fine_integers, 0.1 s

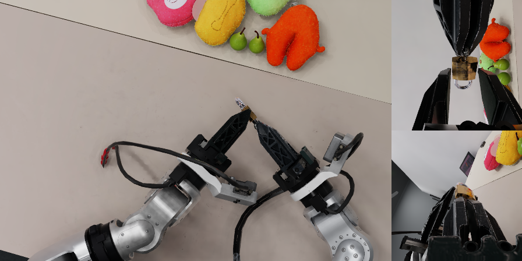R 317 -53 101, 60 80 9, 38 -18 -91, 2. L 326 -25 102, 89 -46 0, 5 11 -99, 24. Camera 124 -4 846, 22 5 -97, 24 -97 0
31711,-5334,10139,-15317,1652,-8604,213,32577,-2454,10213,-8333,15843,-14701,2358

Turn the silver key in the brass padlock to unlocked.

31726,-5341,10055,-15314,1763,-8517,1373,32555,-2491,10209,-8321,15849,-14735,0
